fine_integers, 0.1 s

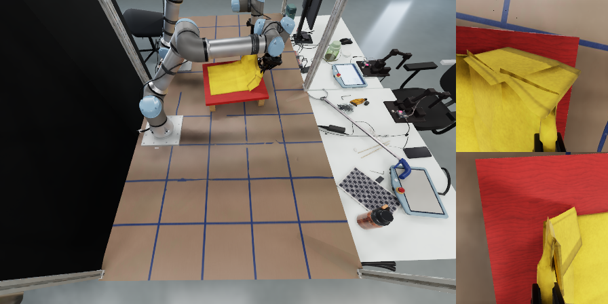R 665 -71 216, -27 11 -96, -96 -5 27, 12. L 635 164 213, 2 -11 -99, 98 22 0, 12. Camera 468 -1109 985, -3 50 -87, 100 0 -3
66535,-7086,21617,21616,-20834,-4117,1158,63469,16418,21331,19085,23884,-1096,1169

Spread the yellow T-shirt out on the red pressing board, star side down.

70883,-9288,16678,21203,-20734,-4416,2481,67861,14254,16579,18890,24020,-1058,2519
